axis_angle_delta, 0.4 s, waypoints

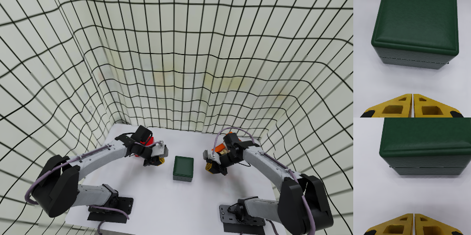R 175 -150 95, -12 67 -73, 99 0 -16, 0. L 193 85 106, -3 -71 -71, -100 -4 9, 0. Camera -110 7 793, 66 3 -75, 6 -100 2

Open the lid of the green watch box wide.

right position: 2.1 1.7 0.1; rotation: -0.35 0.75 0.56 13.0
left position: 0.8 -1.1 -0.5; rotation: 0.01 0.73 0.68 21.8
